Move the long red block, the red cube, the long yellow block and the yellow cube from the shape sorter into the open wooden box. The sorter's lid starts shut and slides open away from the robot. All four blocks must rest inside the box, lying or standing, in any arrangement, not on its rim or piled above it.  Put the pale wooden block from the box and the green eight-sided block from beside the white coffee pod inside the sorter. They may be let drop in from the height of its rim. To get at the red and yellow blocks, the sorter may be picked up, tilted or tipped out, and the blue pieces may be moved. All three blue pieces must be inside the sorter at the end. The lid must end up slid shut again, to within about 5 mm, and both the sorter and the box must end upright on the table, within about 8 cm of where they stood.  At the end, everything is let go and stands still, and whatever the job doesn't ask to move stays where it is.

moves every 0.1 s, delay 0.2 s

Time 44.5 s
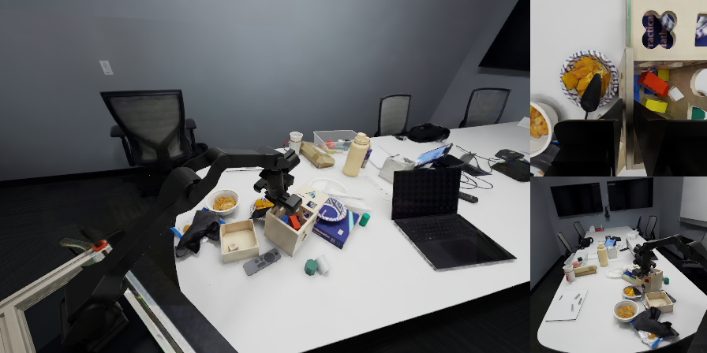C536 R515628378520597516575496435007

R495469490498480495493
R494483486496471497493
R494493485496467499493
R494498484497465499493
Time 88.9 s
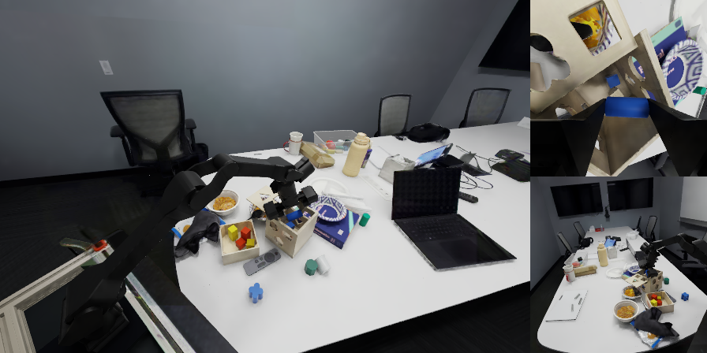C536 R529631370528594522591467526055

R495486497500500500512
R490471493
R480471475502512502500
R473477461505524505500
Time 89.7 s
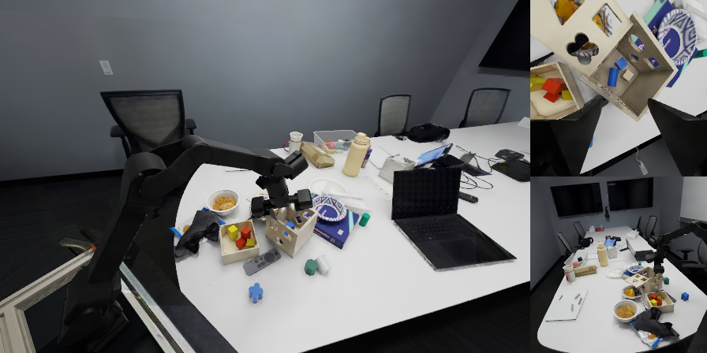C536 R518619353528594518596473491066

R467501444507541508500
R467501444508541508500
R467505443508541508500
R467508444508540508500
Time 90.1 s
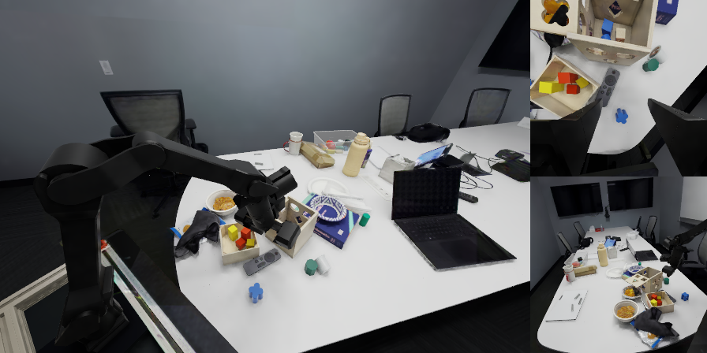C536 R506619330526596510577486438066

R476528460506529506507
R485546476504518504507
R493546491501507502509
R498536497501502501508
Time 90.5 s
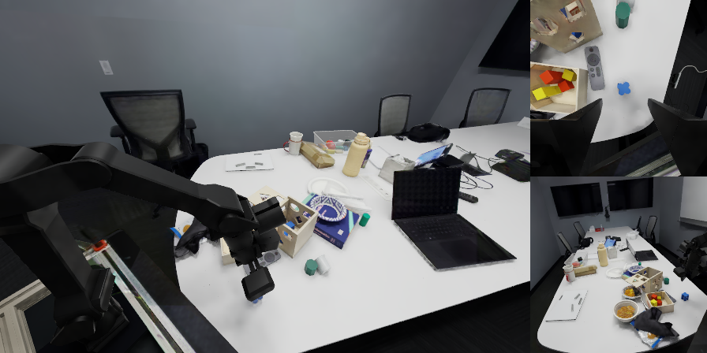C536 R495625311521598506540498408066

R500518500500500500507
R499506500500500500506
R500500501500500500506
R500500500500500500506
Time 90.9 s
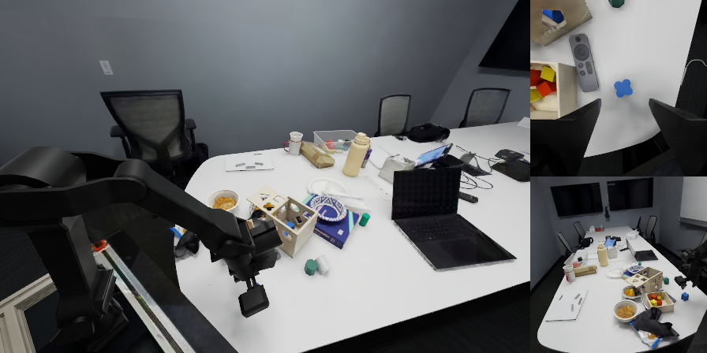C536 R494637310520598507536499407069

R500500500500500500506
R503510501497492506496
R506520501493484512500
R507526502493481513490
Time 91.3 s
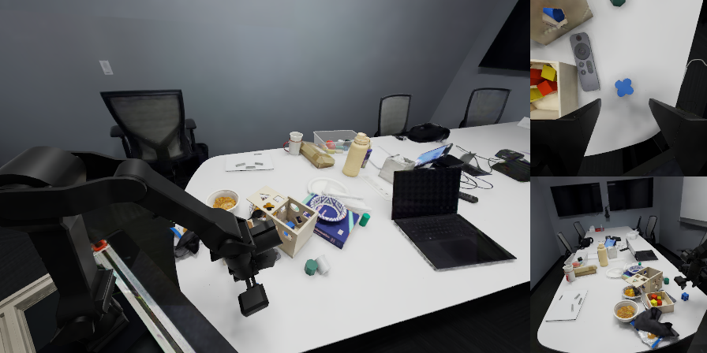C536 R494638310519598506537499407069

R506528502494483512492
R504527501496491507500
R502524500498497503500
R499521500
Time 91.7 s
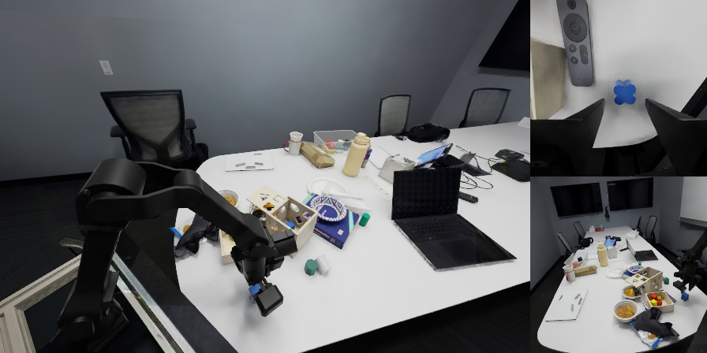C536 R496648310502600500557499418059

R500517500
R499510500500500500463
R499504499500500500463
R500500500500500500475
